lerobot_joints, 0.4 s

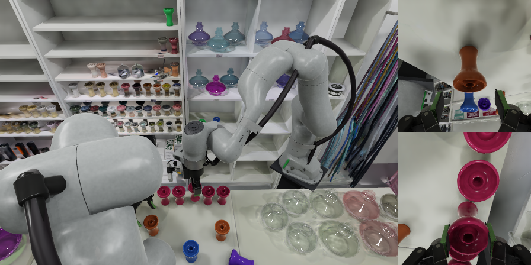R joints 52 19 16 -121 -7 139 18, 216 62 316, 0 1 -100, 83 -56 -1, 54. L joints 14 -3 -38 -149 -23 117 -20, 258 289 321, -51 -11 -85, 23 -97 -1, 80. Camera -206 473 1136, 53 -55 -65, -72 -69 0
{"right_j1.pos": 52.0, "right_j2.pos": 19.1, "right_j3.pos": 16.2, "right_j4.pos": -121.2, "right_j5.pos": -7.2, "right_j6.pos": 139.3, "right_j7.pos": 17.7, "right_grip.pos": 62, "left_j1.pos": 14.3, "left_j2.pos": -3.2, "left_j3.pos": -38.1, "left_j4.pos": -148.8, "left_j5.pos": -22.9, "left_j6.pos": 117.4, "left_j7.pos": -19.8, "left_grip.pos": 91}

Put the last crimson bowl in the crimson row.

{"right_j1.pos": 52.4, "right_j2.pos": 21.4, "right_j3.pos": 15.6, "right_j4.pos": -119.1, "right_j5.pos": -7.9, "right_j6.pos": 138.4, "right_j7.pos": 17.3, "right_grip.pos": 16, "left_j1.pos": 14.3, "left_j2.pos": -3.2, "left_j3.pos": -38.1, "left_j4.pos": -148.8, "left_j5.pos": -22.8, "left_j6.pos": 117.4, "left_j7.pos": -19.8, "left_grip.pos": 91}
